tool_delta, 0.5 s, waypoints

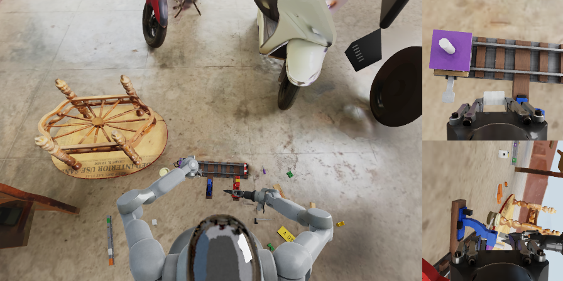R 83 1385 363, -92 31 24, -35 -93 -13, 50. L -110 1393 477, 6 98 17, 100 -6 2, 34. Camera 1541, -1 88 47, 100 1 0

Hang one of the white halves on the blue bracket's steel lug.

R504500496498493519501 L516550516500502510466
